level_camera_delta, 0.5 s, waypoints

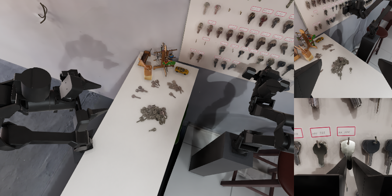R 572 685 506, 49 -2 87, 87 0 -49, 6. L -157 481 248, 81 51 31, 36 -1 -93, 86. Camera 883, -2 89 46, 100 2 0

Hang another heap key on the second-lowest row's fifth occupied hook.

R502502502507499495494 L500500500
